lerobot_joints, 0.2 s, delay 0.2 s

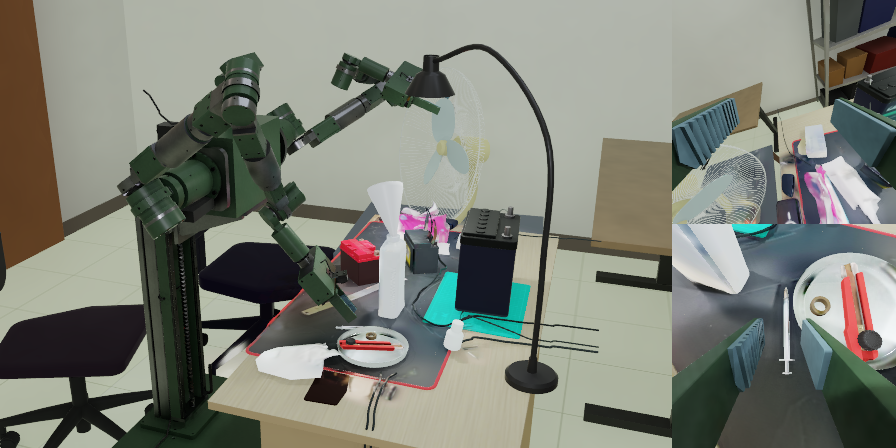R joints 36 76 -48 -129 45 47 118, 413 -248 42, 59 19 -79, 32 -95 1, 33. L joints -36 38 -15 -135 -68 97 -60, 463 377 409, 93 3 -37, -10 -94 -31, 86. Camera 905 -1674 802, -32 88 -34, 94 34 0
{"right_j1.pos": 35.7, "right_j2.pos": 76.5, "right_j3.pos": -48.1, "right_j4.pos": -129.2, "right_j5.pos": 44.8, "right_j6.pos": 46.9, "right_j7.pos": 118.4, "right_grip.pos": 38, "left_j1.pos": -35.6, "left_j2.pos": 37.8, "left_j3.pos": -14.7, "left_j4.pos": -135.3, "left_j5.pos": -68.0, "left_j6.pos": 96.9, "left_j7.pos": -60.5, "left_grip.pos": 100}

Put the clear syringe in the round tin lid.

{"right_j1.pos": 31.5, "right_j2.pos": 75.7, "right_j3.pos": -48.2, "right_j4.pos": -129.0, "right_j5.pos": 40.1, "right_j6.pos": 49.1, "right_j7.pos": 120.2, "right_grip.pos": 22, "left_j1.pos": -35.6, "left_j2.pos": 37.8, "left_j3.pos": -14.7, "left_j4.pos": -135.3, "left_j5.pos": -68.0, "left_j6.pos": 96.9, "left_j7.pos": -60.5, "left_grip.pos": 100}
